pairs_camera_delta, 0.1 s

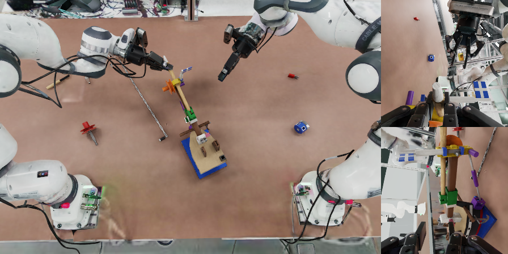R 124 -197 896, -58 81 8, 11 -2 99, 34. L -87 -244 931, 94 35 7, 11 -12 -99, 15. Camera 1042, -1 -34 -94

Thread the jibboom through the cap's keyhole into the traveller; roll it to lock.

R: position x=+0 y=+0 z=+0 grip=-1 | L: position x=+4 y=+8 z=-1 rotation rx=+0.1 ry=+0.0 rz=-0.1 grip=-14
